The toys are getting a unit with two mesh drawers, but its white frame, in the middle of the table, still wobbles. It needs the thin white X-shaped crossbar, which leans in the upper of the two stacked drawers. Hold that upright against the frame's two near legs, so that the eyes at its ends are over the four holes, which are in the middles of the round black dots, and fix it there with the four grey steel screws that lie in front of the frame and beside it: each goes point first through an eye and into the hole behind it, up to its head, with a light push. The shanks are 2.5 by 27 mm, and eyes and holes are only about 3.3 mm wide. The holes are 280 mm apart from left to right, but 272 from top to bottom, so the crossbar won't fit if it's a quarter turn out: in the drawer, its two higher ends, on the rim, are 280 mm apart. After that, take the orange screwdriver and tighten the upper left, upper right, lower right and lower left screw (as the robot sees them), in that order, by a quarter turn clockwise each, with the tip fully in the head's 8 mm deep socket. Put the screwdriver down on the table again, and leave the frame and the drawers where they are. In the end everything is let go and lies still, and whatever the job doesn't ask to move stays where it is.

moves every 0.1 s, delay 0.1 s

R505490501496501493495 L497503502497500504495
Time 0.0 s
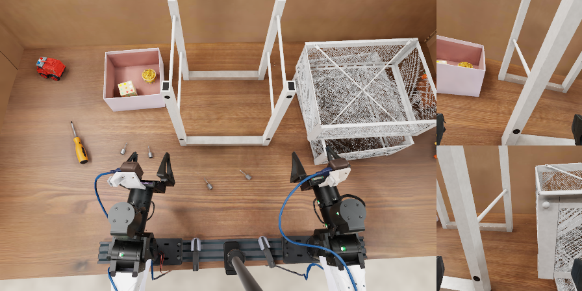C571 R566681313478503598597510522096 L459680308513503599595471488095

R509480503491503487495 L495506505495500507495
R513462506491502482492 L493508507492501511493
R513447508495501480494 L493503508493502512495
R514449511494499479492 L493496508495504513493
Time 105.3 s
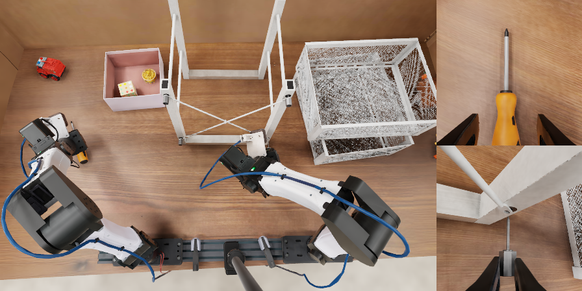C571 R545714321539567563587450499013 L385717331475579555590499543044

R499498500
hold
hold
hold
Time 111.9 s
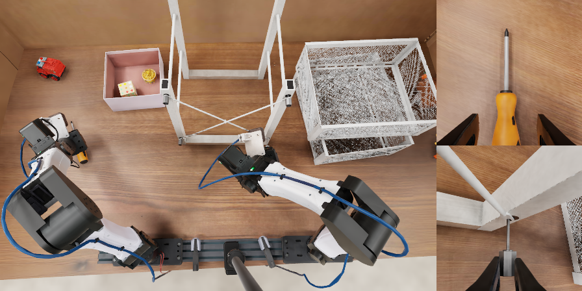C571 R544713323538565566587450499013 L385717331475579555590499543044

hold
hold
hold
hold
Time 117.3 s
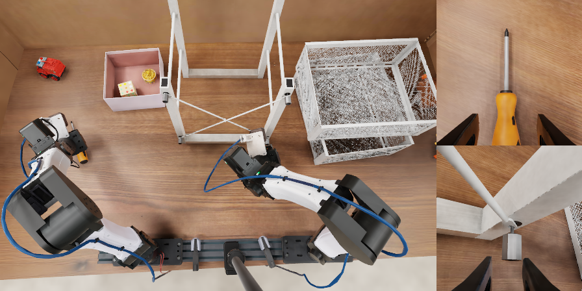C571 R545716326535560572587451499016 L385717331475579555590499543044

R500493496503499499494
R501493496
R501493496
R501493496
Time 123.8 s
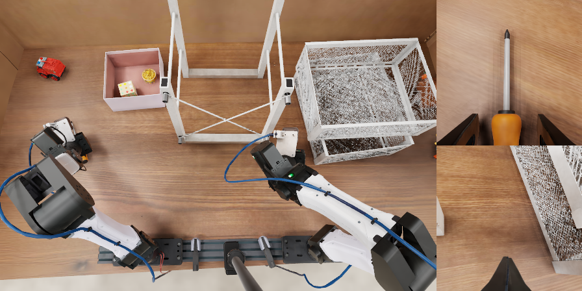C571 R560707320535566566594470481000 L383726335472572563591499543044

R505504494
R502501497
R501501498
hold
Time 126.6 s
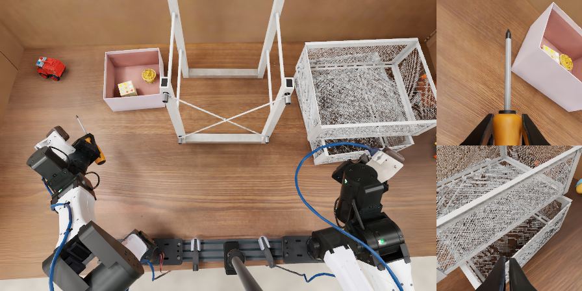C571 R598669302551542575579511440006 L408695326490548587575446538021

R528500495505497494514 L529466494515503486490
R527498498505494490510 L531466493515505485490
R518498502503491489505 L528469494514505486490
R512497502501489486507 L531469492513506484490
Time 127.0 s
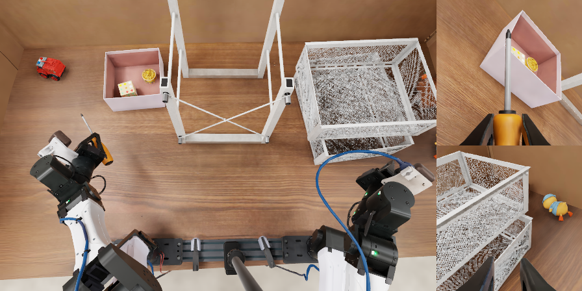C571 R614667296565530570570513430021 L416687323497536593567432529021

R511493501501489483507 L534466491513507483490
R506493501501490486500 L528469493511506487490
R495497507499488492500 L530471492510508485490
R489498511498488496500 L535473490509509483490
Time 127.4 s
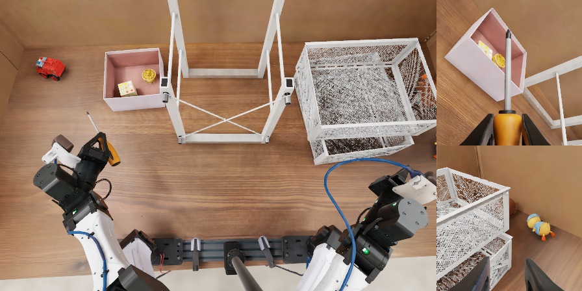C571 R621666293568519571571505430027 L424679321506525597557420517021

R491497509499491497500 L531476490508508485490
R494497507500494498500 L533474489507510485490
R495497506501495498500 L537474489506512483490
R495497505501495499500 L534477491506511486490
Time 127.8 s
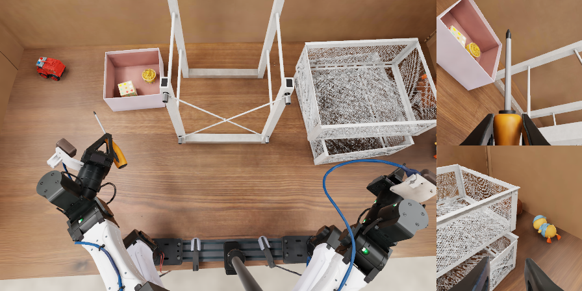C571 R620666294565518574575502434027 L432673318515516598545411508021

R496498504500496499500 L537476490505513485490
R497499503 L540476489504514483490
R499499501 L535477489504512486490
L537476488502513485490
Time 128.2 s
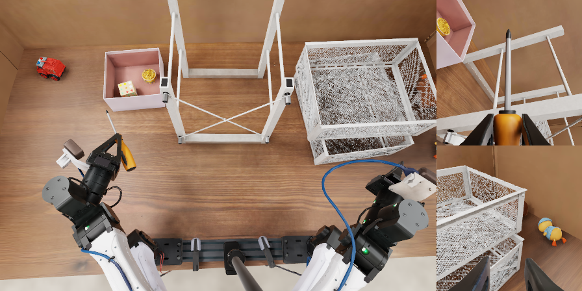C571 R618665296562518576577502437027 L440667315525509596533406500021

L538474487502514485490
L534477489501513487490
L534474487500514487490
L536470486500515487490
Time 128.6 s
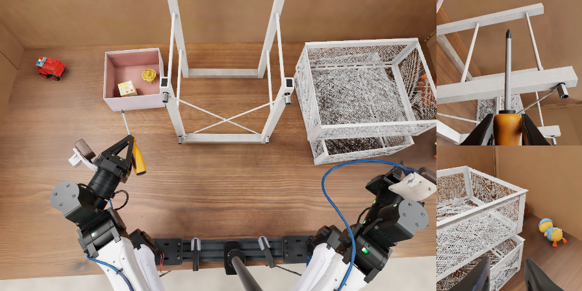C571 R618665296562518577578502437027 L452660312539502592517402495021

L534469486502513489490
L534464484502514489490
L532462483502513490490
L531461483502513491490
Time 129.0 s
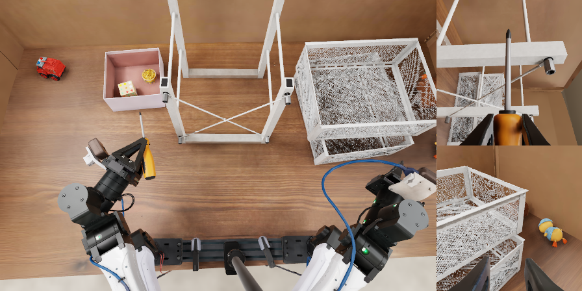C571 R618665296562518577578502437027 L460657309550500587504400497021

L522467487503509494490
L519471490503508495490
L518472492503507495490
L518470492504507496490
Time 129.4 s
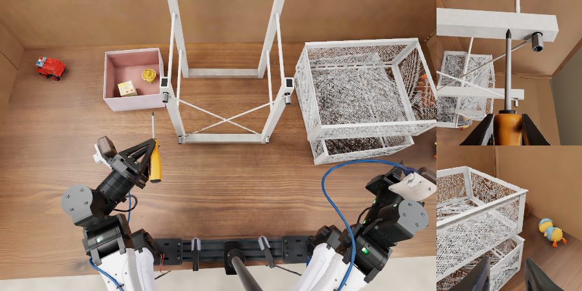C571 R618665296562518577578502437027 L468652306560496580493400501021

L515471494504506497490
L512473495505504497490
L510475496505503498490
L507477497504502498490
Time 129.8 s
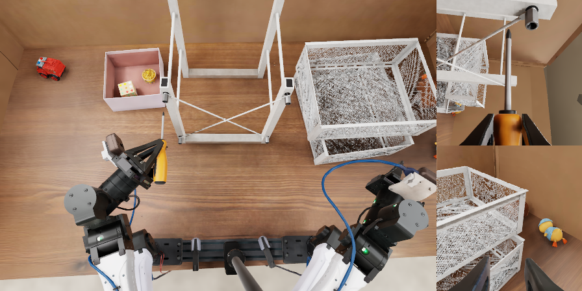C571 R618665296562518577578502437027 L473649304566494575488401502021

L504479501505500499490
L502479504506499500490
L502481505506499501490
L501481503505499501490
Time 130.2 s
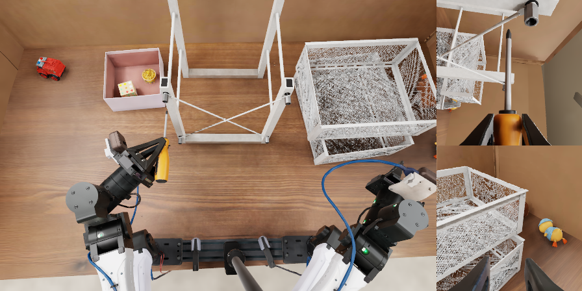C571 R618665296562518577578502437027 L474648305567493574486401504021

L501480500506499502490
L501478498507499502490
L502480497507499502490
L502481497507499502490
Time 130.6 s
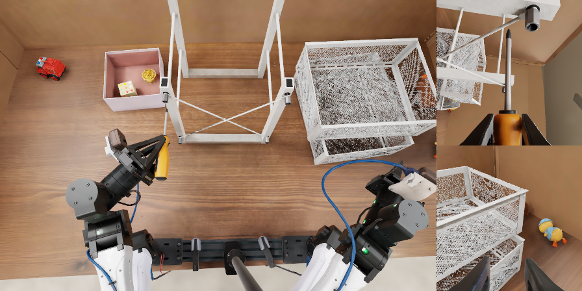C571 R618665296562518577578502437027 L474648306567494574486401505021

L501481498507499502490
L501484498506499502490
L501489498504499501490
L501494498
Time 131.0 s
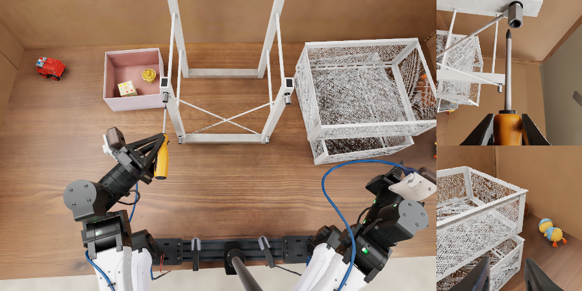C571 R618665296562518577578502437027 L474644306567492574487401501021

L500497499
hold
hold
hold
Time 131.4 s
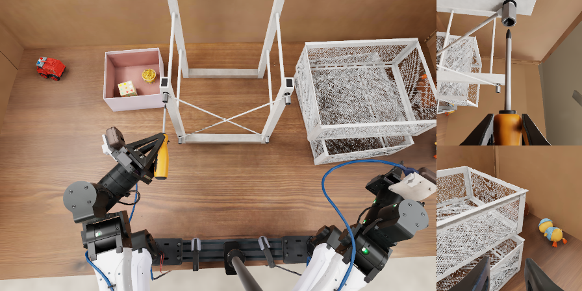C571 R618665296562518577578502437027 L474643306566491574487401500021

L500501500
L499502501
L499503502501500500490
L499505504
L499508505
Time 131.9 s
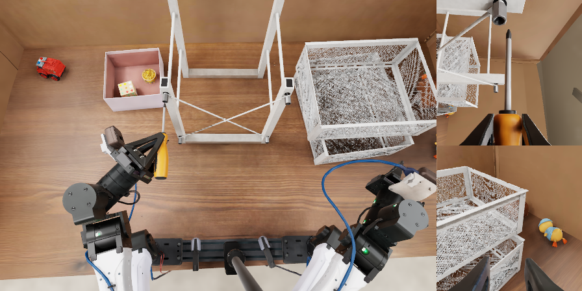C571 R618665296562518577578502437027 L474642305567489574488401495021

L499510507496500499490
L499510506496500499490
L499509505497500499490
L499508503
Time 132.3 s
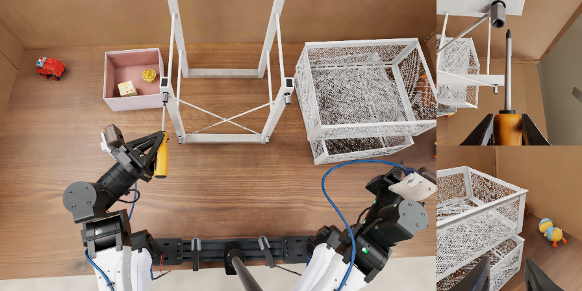C571 R618665296562518577578502437027 L474642306567489574488401496021

L499509503497500499490
L499509503497500499490
L499509503497500499490
L499509503497500499490
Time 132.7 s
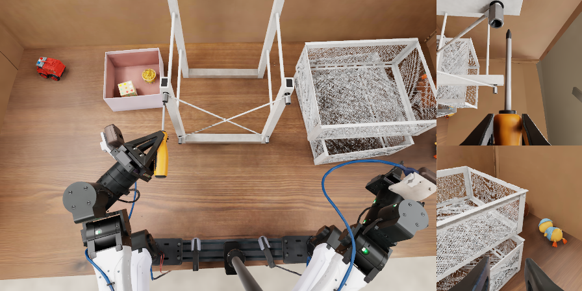C571 R618665296562518577578502437027 L474641306567488574488401495021

L499509503497500499490
L500508502
L500506501
L500503500
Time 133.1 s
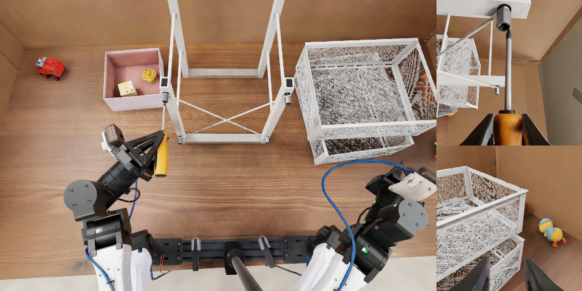C571 R618665296562518577578502437027 L474643307566489574488401497021

hold
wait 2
L500501500
L499502500
hold
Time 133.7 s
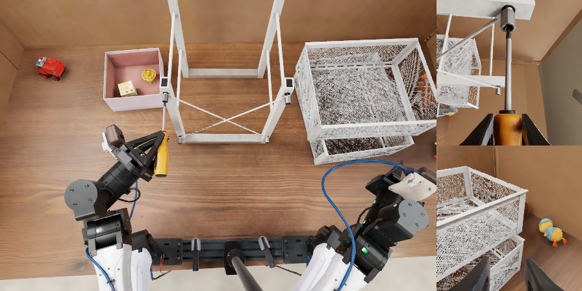C571 R618665296562518577578502437027 L474644307566490574487401498021

hold
hold
hold
hold
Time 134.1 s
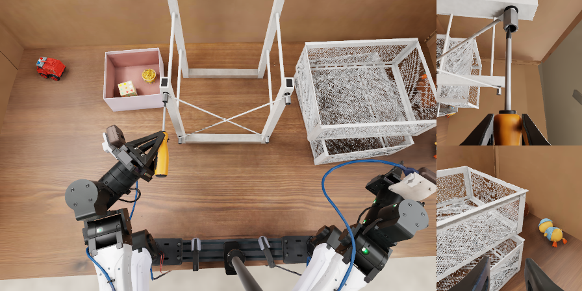C571 R618665296562518577578502437027 L474644307566490574487401498021

hold
hold
L500500500
L499500500
hold
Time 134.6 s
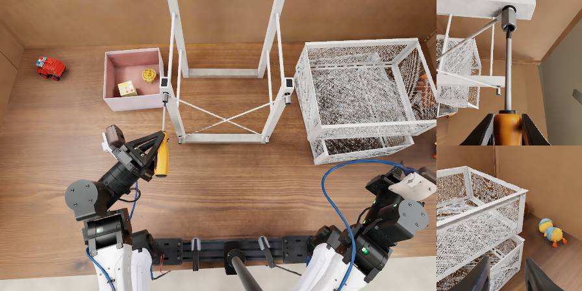C571 R618665296562518577578502437027 L474644307566489574487401497021

hold
hold
hold
L499500501
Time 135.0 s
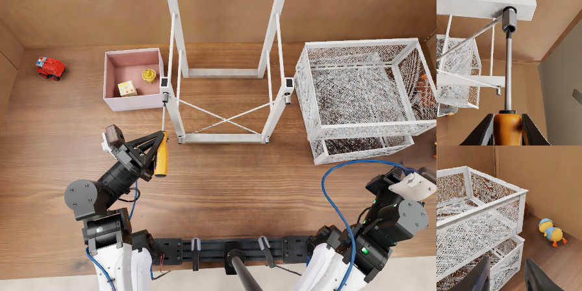C571 R618665296562518577578502437027 L474644307567490574487401498021

L498500501
L498500502
L499500502
L500500503
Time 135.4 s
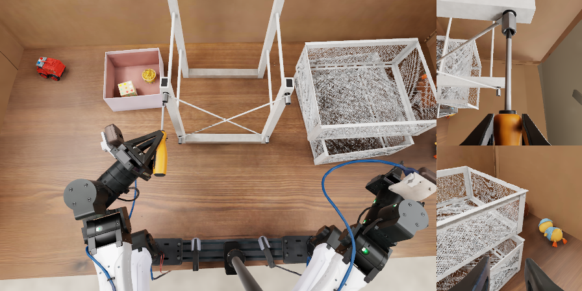C571 R618665296562518577578502437027 L473644308567490574487401498021

L500500503
L499499504
L499499505
L499499504
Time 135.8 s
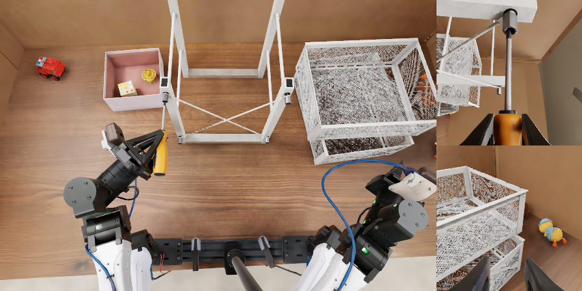C571 R618665296562518577578502437027 L473644308568490573488401498021

L499499504
L499499503
L498499504
L498499504
L498499504
L498499504
L498499504
L500500500500500500490
hold
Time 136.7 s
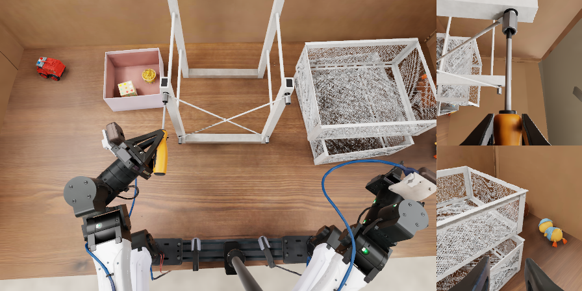C571 R618665296562518577578502437027 L474644308568490573488401498021

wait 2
L501499500
L501498501500499500490
L501498501
L501497501499499500490
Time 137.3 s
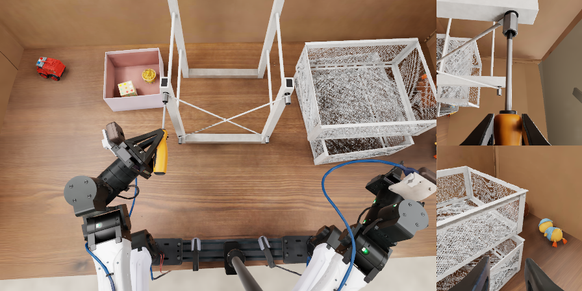C571 R618665296562518577578502437027 L474644309568490573487401498021

L501497502
L501498502
L501498502
L500498502
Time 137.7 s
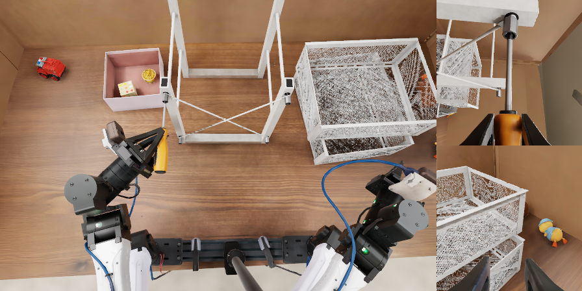C571 R618665296562518577578502437027 L474644309567490574487401499021

L500498502
L500499502
hold
hold
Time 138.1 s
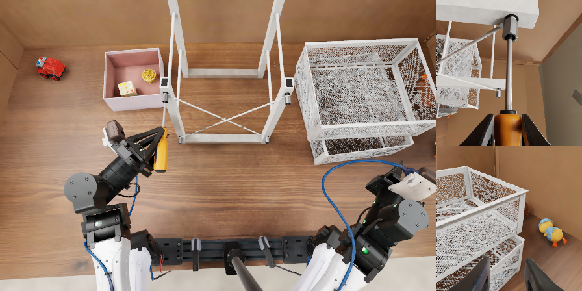C571 R618665296562518577578502437027 L474644310567490574487401499021

hold
hold
L500500500
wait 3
L500500500500500501490
L500500500500500502490
L500500500500500505490
L500500500500500507490
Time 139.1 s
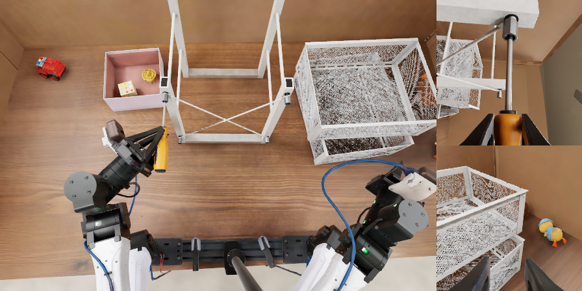C571 R618665296562518577578502437027 L474644310567491574488401499021

L500500500501500508490
L500501500501500509490
L500501500502500509490
L500501500502500509490
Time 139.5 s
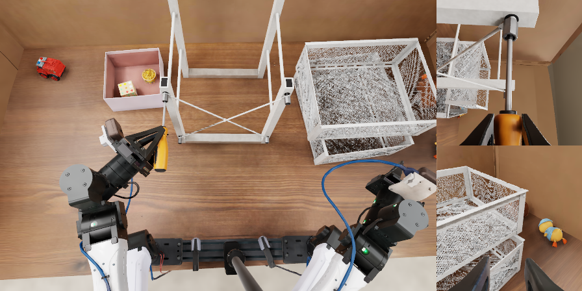C571 R618665296562518577578502437027 L474644310567497574496400500021

L500501499502500509490
L500500499502500509490
L500501500502500509490
L500500500502500509490
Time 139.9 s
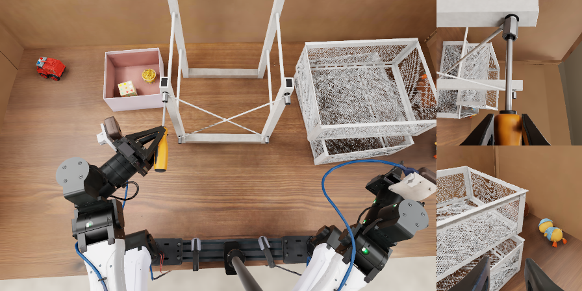C571 R618665296562518577578502437027 L474644310567503574504400500021

L500500500502500509490
L500500500502500509490
L500500500502500510490
L500500500502500510490
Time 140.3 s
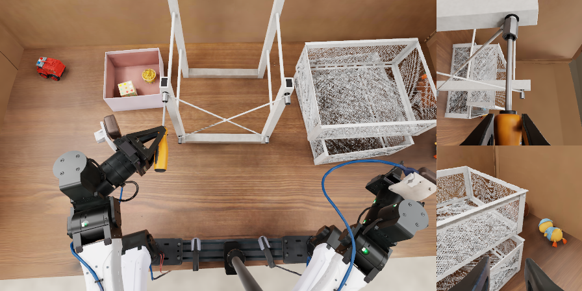C571 R618665296562518577578502437027 L474644310567509574512401501021

L500500500502500510490
L500501500503500509490
L500500500503500509490
L500500500502500509490
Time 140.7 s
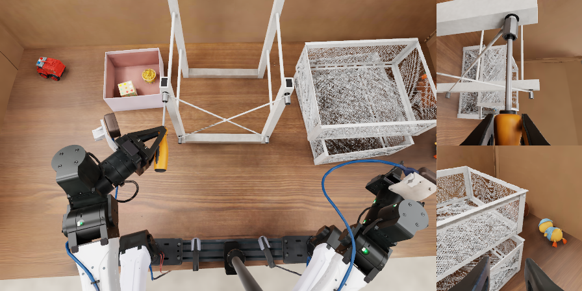C571 R618665296562518577578502437027 L474644310566514574521402500021

L500500500501500509490
L500500499502500509490
L500500500502500509490
L500500500502500509490
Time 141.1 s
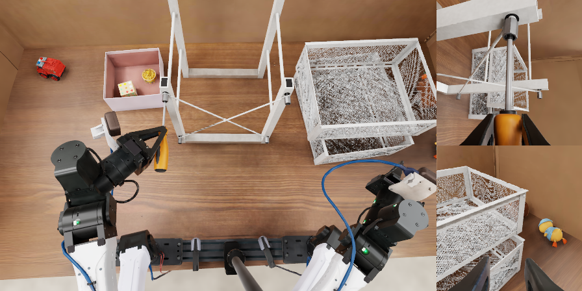C571 R618665296562518577578502437027 L474644310564520574529404500021

L500499499502500509490
L500500499502500510490
L500499499502500510490
L499499500501500509490
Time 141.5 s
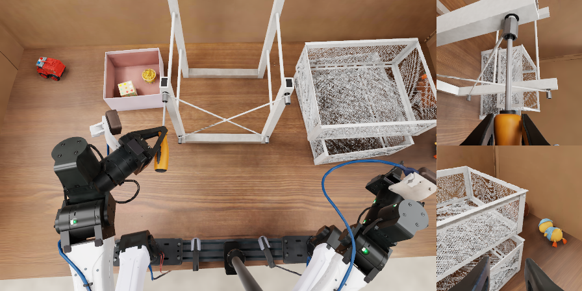C571 R618665296562518577578502437027 L474645310562526574538407500021

L499499499501501508490
L500499499502500506490
L500499499502500504490
hold
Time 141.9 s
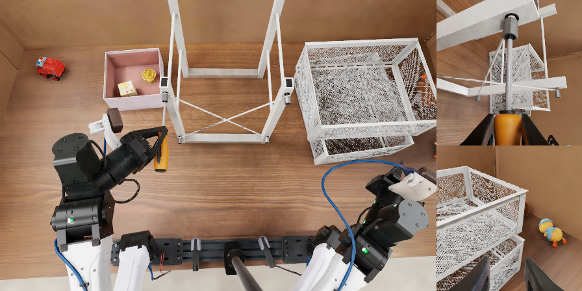C571 R618665296562517577578502437027 L474645310560530574545410500021

hold
hold
hold
hold
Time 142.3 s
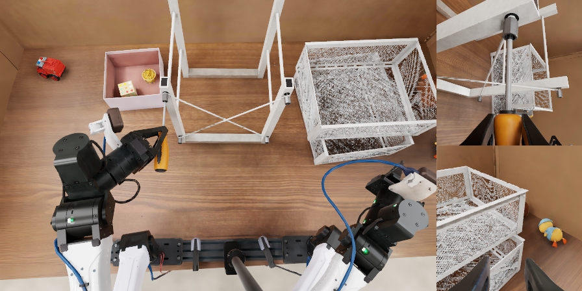C571 R618665296562517577578502437027 L474645310560530574546411500021

hold
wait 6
L500499500500501502490
L500499500500501504490
L500500502501501507490
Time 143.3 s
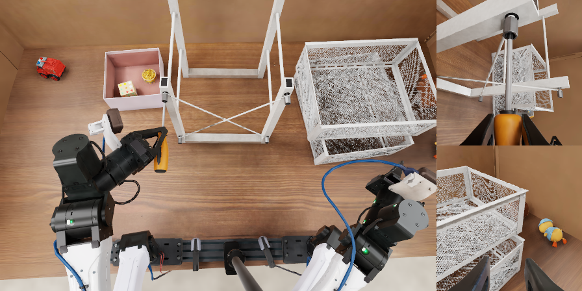C571 R618665296562517577578502437027 L474645310559531574546411500021

L500500503501500510490
L500500503501500512490
L500500503502501513490
L500501503502501514490
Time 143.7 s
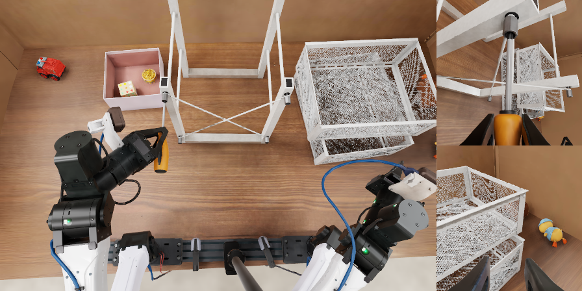C571 R618665296562517577578502437027 L474645309555537574555416501021

L500501503502501514490
L499500503502501514490
L499500503501501513490
L499500503501501513490
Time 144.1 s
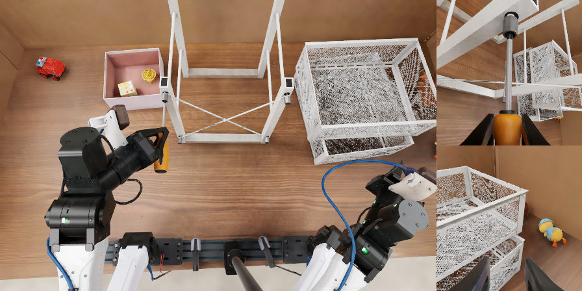C571 R618665296562517577578502437027 L474645309550544574566425501021

L499500503502501514490
L499500503502501514490
L499500503502501514490
L499500503501501513490
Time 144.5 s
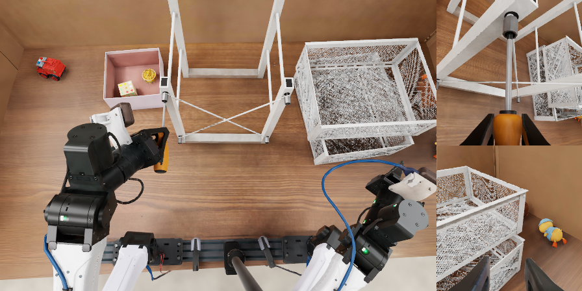C571 R618665296562517577578502437027 L474645309544551574575434501021

L499500503501501513490
L500500503501501513490
L500500503502500514490
L499500503502500512490
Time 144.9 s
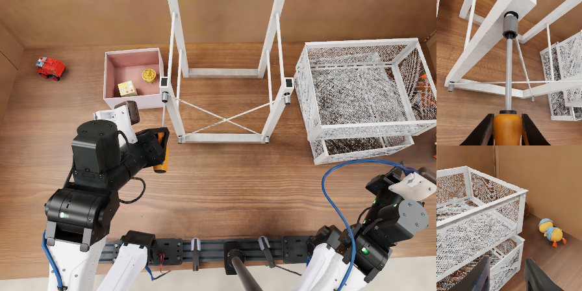C571 R618665296562517577578502437027 L474645309537556574584445500021

L499499503501500509490
L499499502501501506490
L500499502501501503490
L500499502
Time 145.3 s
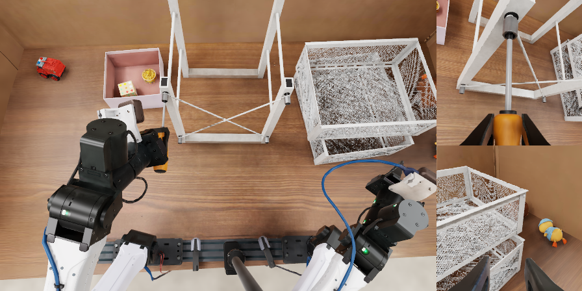C571 R618665296562517577578502437027 L473645310532559574588452500021

L501499502
L501499502
L501499502
hold
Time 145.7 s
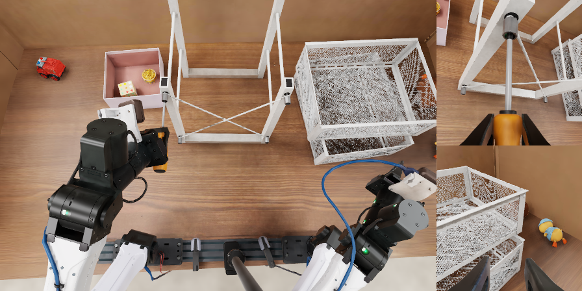C571 R618665296562517577578502437027 L473645310531559574588453500021

hold
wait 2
L501499501500500502490
L500500501500500504490
L500499501500500507490
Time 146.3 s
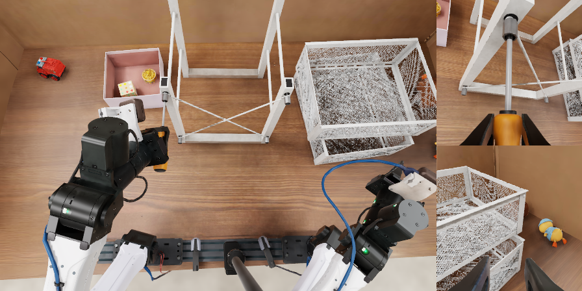C571 R618665296562517577578502437027 L473645310531560574589455500021

L500500501500500509490
L499500501500500511490
L499500501501500511490
L499500501501501512490
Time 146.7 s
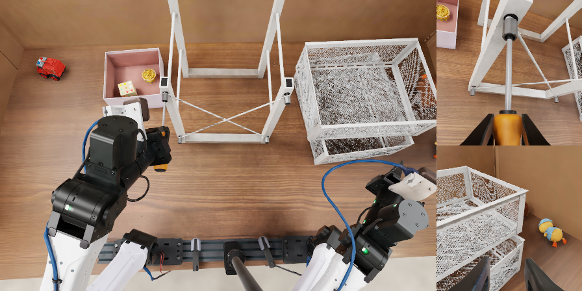C571 R618665296562517577578502437027 L473645310525562574593463500021

L499500501501501512490
L499500501500500512490
L499500502500500512490
L499499502500500512490
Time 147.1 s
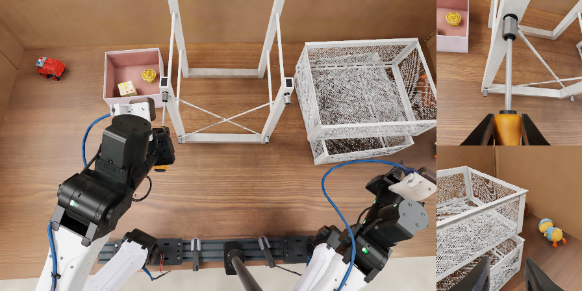C571 R618665296562517577578502437027 L473645310517565574597475500021

L499500502501500512490
L499500502501500512490
L499500502501500512490
L499500502501500512490
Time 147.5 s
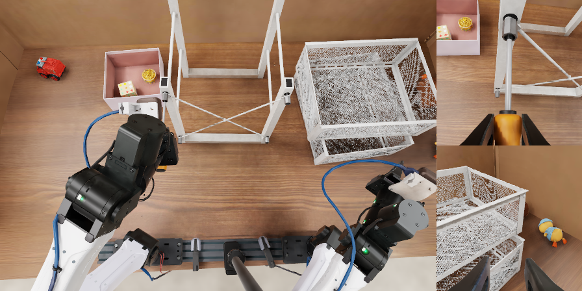C571 R618665296562517577578502437027 L473645310509567574599487500021

L499500502500500512490
L499499502500500512490
L499499502501500512490
L499500502501500512490
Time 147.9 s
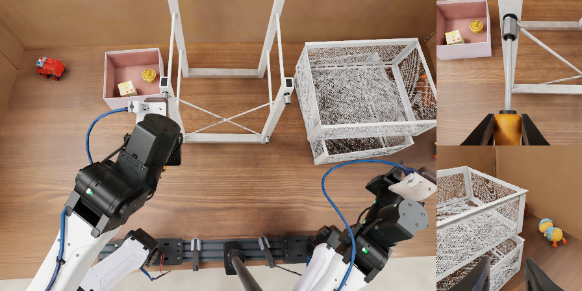C571 R618665296562517577578502437027 L473645310500567574600500500021

L499500502501500513490
L499500502501500511490
L499500502501500509490
L500500502500500506490
